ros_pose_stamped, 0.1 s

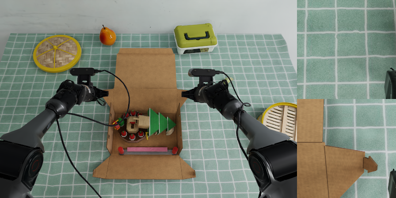R 434 -196 79, 48 3 -88, 0 -100 -3, 0. L 440 207 78, 48 -5 -88, -3 -100 4, 0. Camera 0 -3 851, 47 0 -88, 0 -100 0
right_pose: {position: {x: 0.4345, y: -0.1959, z: 0.0793}, orientation: {x: -0.969, y: 0.002, z: -0.248, w: 0.016}}
right_gripper: {position: 0.0000}
left_pose: {position: {x: 0.4397, y: 0.2072, z: 0.0784}, orientation: {x: 0.969, y: -0.010, z: 0.247, w: 0.023}}
left_gripper: {position: 0.0000}

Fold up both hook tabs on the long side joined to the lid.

right_pose: {position: {x: 0.4461, y: -0.1975, z: 0.0625}, orientation: {x: -0.969, y: 0.007, z: -0.248, w: 0.007}}
left_pose: {position: {x: 0.4517, y: 0.2122, z: 0.0604}, orientation: {x: 0.969, y: -0.008, z: 0.248, w: 0.023}}
